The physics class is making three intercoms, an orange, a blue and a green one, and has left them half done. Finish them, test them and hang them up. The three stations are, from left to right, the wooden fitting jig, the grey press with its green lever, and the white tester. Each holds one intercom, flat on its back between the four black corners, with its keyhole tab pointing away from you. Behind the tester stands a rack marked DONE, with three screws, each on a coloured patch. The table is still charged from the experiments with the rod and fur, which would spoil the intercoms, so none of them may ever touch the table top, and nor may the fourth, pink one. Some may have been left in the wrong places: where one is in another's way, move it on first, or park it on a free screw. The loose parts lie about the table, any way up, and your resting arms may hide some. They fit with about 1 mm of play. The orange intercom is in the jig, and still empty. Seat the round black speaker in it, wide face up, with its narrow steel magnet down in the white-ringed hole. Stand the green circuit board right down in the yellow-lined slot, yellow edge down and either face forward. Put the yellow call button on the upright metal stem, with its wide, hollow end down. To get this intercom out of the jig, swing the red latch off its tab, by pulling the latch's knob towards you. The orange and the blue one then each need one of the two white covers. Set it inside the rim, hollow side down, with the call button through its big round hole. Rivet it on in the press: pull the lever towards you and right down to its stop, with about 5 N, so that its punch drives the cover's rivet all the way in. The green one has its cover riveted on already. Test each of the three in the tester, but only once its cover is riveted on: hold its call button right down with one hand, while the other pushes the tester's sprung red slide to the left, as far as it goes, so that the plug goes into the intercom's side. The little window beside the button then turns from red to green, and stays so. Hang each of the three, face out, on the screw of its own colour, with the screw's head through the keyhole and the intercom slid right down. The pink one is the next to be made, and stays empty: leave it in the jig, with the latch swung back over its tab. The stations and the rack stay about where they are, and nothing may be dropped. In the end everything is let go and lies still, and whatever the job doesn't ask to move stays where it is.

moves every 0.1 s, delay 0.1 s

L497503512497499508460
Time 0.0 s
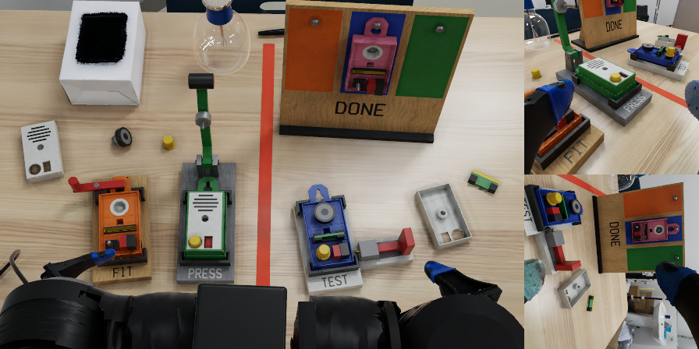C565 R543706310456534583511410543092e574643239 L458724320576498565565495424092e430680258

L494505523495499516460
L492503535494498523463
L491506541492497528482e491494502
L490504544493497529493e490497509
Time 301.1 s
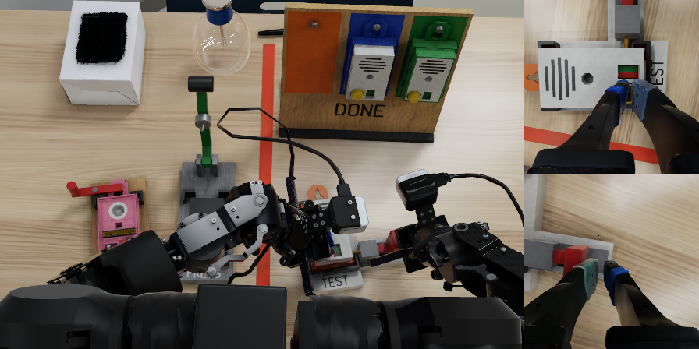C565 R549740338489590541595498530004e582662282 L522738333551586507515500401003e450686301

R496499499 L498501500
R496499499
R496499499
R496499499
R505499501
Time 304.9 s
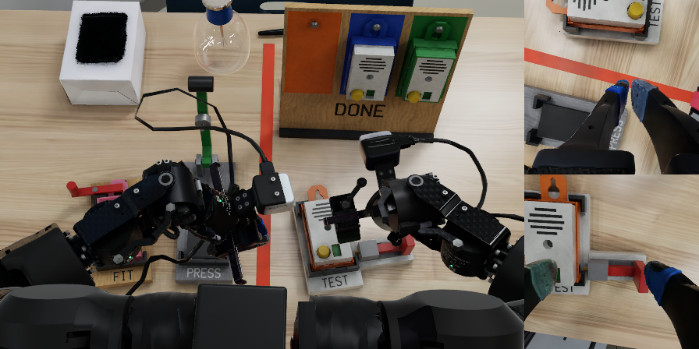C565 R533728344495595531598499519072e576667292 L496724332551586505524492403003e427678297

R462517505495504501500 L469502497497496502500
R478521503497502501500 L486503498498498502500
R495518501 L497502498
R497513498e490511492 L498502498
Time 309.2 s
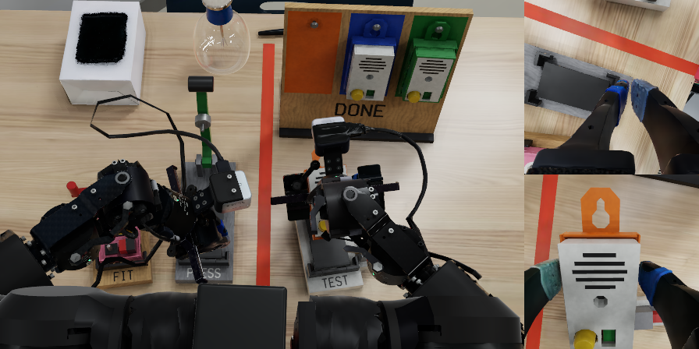C565 R519727355497583555599496510060e556685286 L486725331550587505529489405003e420673293

R494468532532504502490
R496468532532504502490e473511481
R497470531531505502490e466512482
R497473530530506504490
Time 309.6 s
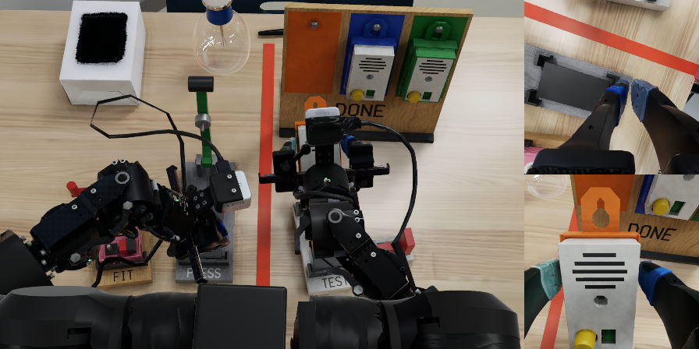C565 R516716367498554584600495506060e551688280 L486725331550587505529489405003e420673293

R498472531531505502490
R497471532531505501490
R497473531527504501490
R497475530523503501490
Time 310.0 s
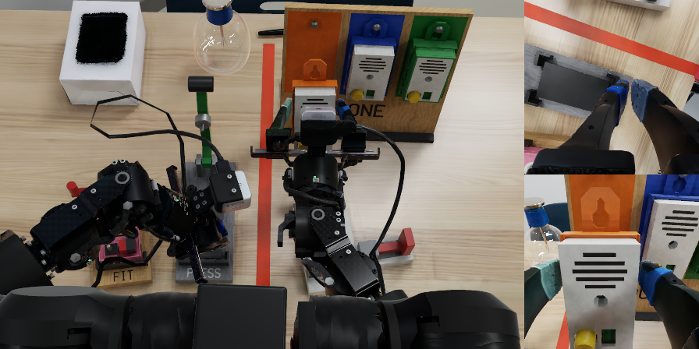C565 R514705379503509600600499497060e539690281 L486725331550587505529489405003e420673293

R500484527514503500490
R501492524506502500490
R501494517503500500490
R500493512
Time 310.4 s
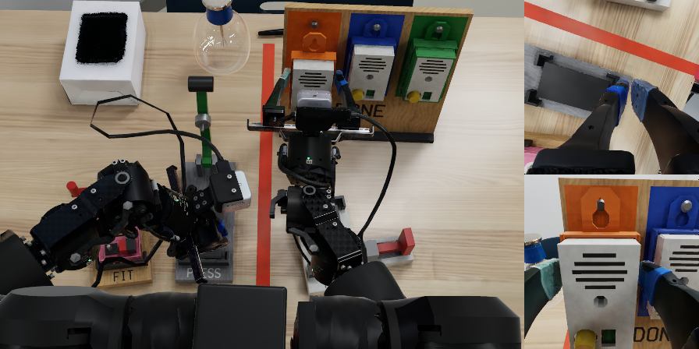C565 R514702388506494600600500494060e534689289 L486725331550587505529489405003e420673293

R500492508
R499491506
R499491504
R499491504
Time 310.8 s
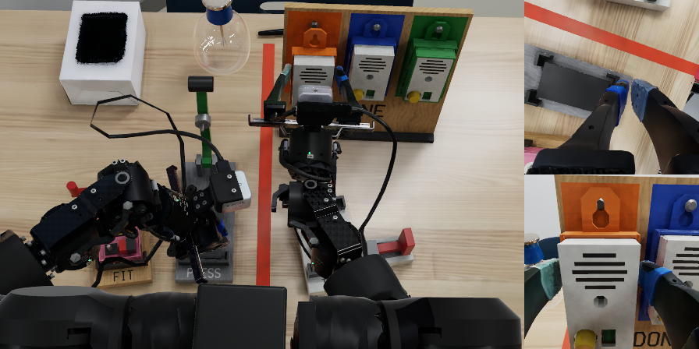C565 R515703389505494600600500495060e533689290 L486725331550587505529489405003e420673293

R500491504
R500491504
R500492503
R499495502
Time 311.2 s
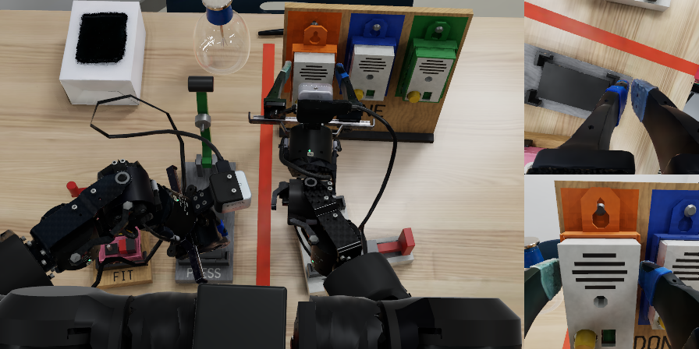C565 R515702390505493600600500495060e533688291 L486725331550587505529489405003e420673293

R499497501
hold
hold
hold
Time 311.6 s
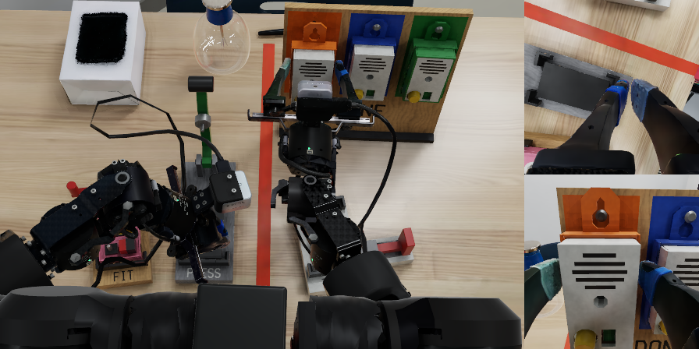C565 R514701390505492600600500495060e533688291 L486725331550587505529489405003e420673293

R500499503
R500498505500500501490
R500499507
R500502507
R501503506
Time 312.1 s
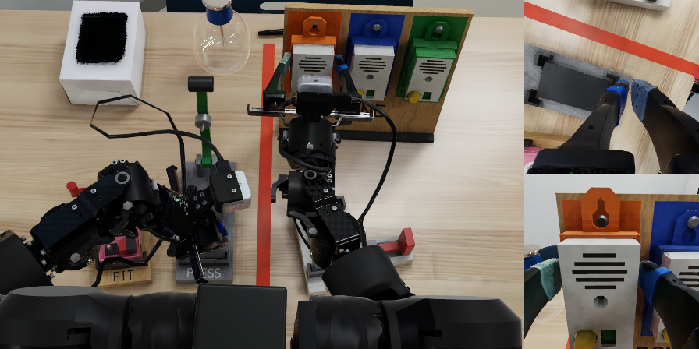C565 R514700392505492600600501495060e533688293 L486725331550587505529489405003e420673293

R500502506e504497509
R500502506e505496510
R499501507
R503502506
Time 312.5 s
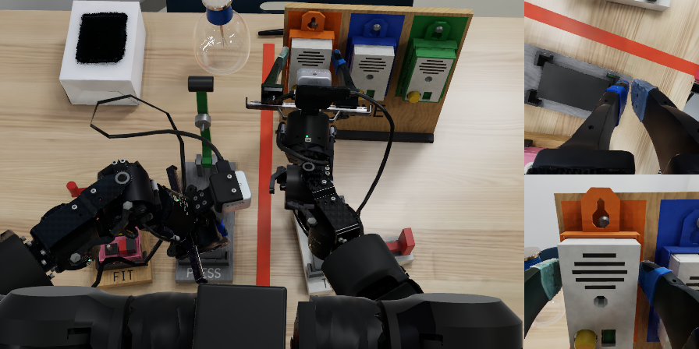C565 R514700394505491599600502495060e533687296 L486725331550587505529489405003e420673293

R500500500500500500490
R500500500
hold
R501503500
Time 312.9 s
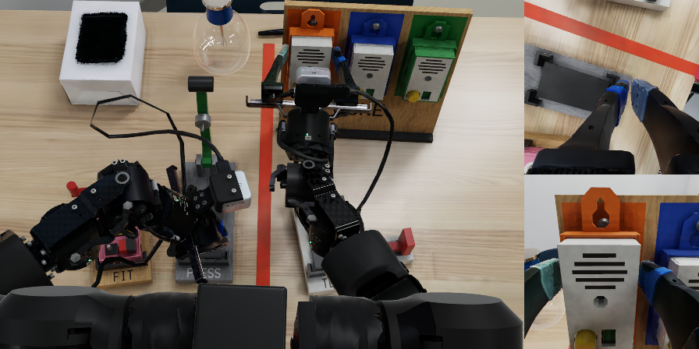C565 R514700395505491599600501495060e533686297 L486725331550587505529489405003e420673293

R502502500
hold
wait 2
R501500492
R502500485
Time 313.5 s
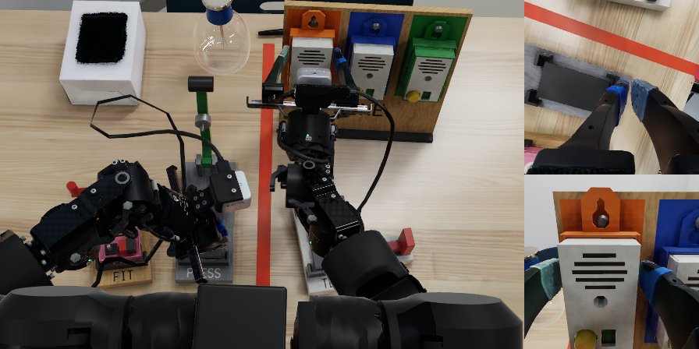C565 R514700395505491599600501495060e533686297 L486725331550587505529489405003e420673293

R502502486
R501504487498500499490
R500501487
R500500487
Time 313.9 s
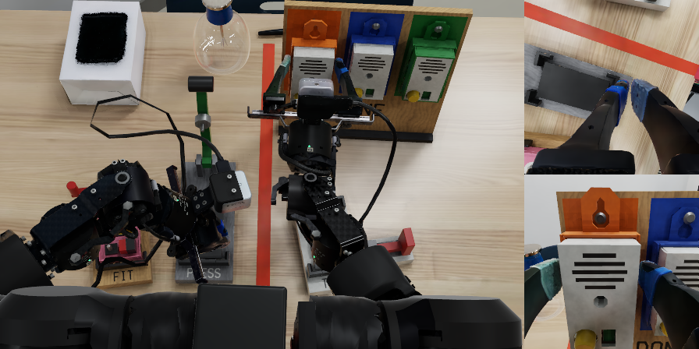C565 R514700390505491599600502495060e535688292 L486725331550587505529489405003e420673293

R500503492
R501503499
R501502504
R500501505
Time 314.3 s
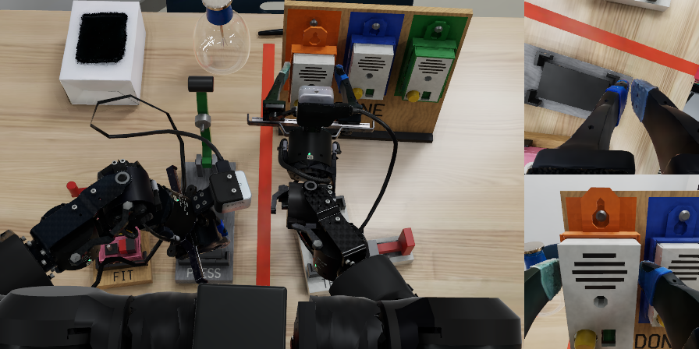C565 R514700388505492600600502495060e536689290 L486725331550587505529489405003e420673293

R500500506
R499501506
R500501505
R500501502
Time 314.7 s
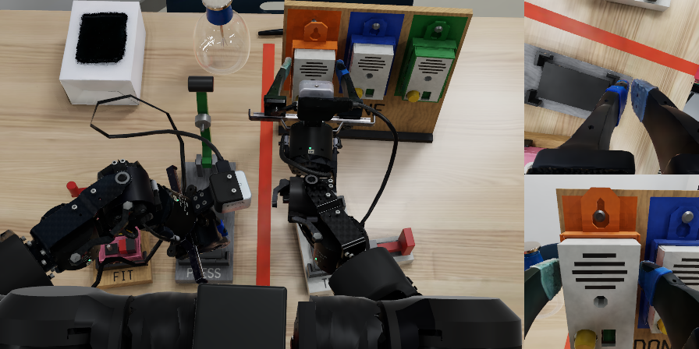C565 R515700390505492600600501495060e535688292 L486725331550587505529489405003e420673293

hold
hold
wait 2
R499500503499501500490
R499500506
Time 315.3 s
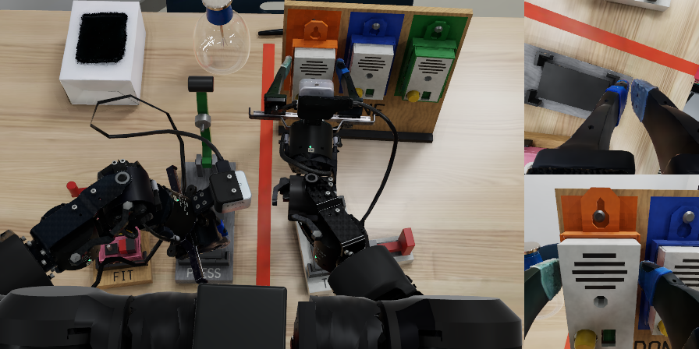C565 R515701391505492600600501495060e535688293 L486725331550587505529489405003e420673293

R499500507
R501501507
R501502506
R500501506
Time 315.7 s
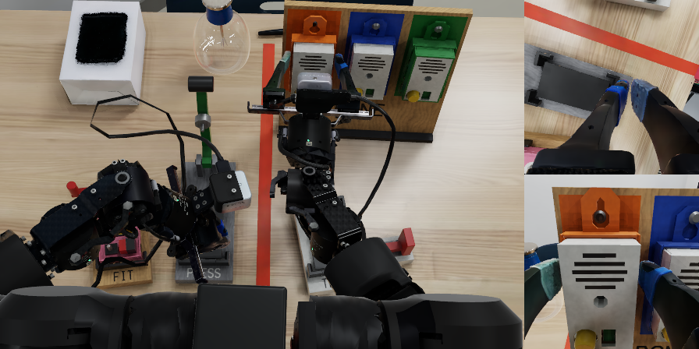C565 R514701393506493600600501494060e534687295 L486725331550587505529489405003e420673293

R500500507
R500500507
R500500507
R500501506
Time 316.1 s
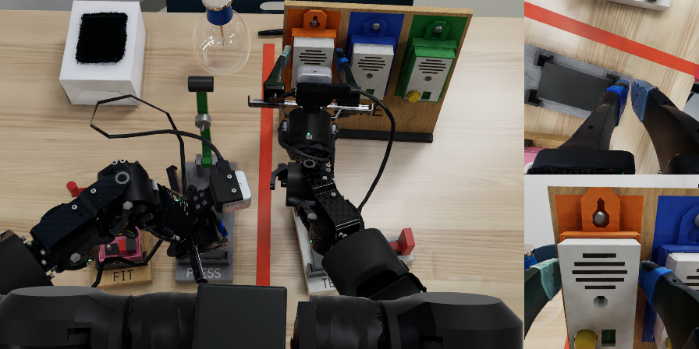C565 R515701396506493600600501494060e533686298 L486725331550587505529489405003e420673293

R500501504
Re503498505
Re503498504
hold
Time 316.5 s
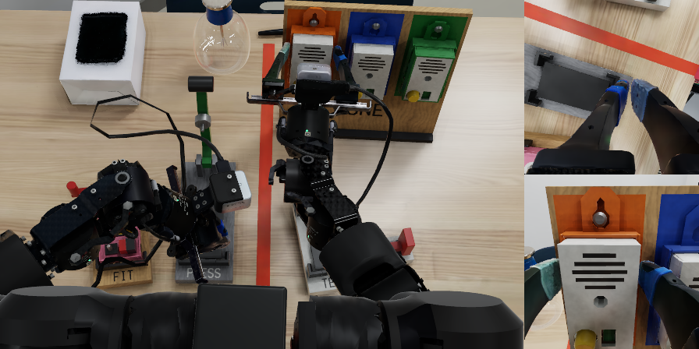C565 R514701397507492599600502493060e532685299 L486725331550587505529489405003e420673293

R500500500500500500490
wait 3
R500501500
R501502500502501500490
R501503500
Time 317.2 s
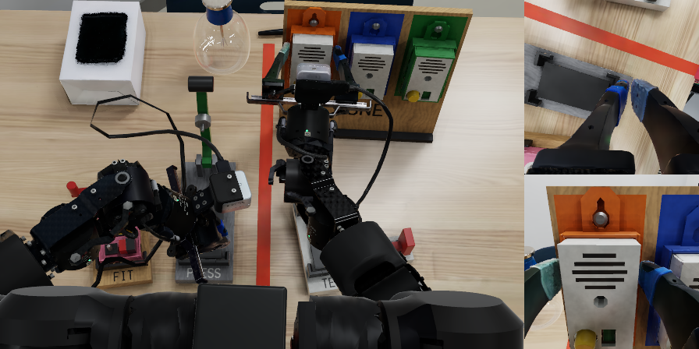C565 R514701397507492599600501494060e532685300 L486725331550587505529489405003e420673293

R499505499
R499506499
R499506499
R499507499
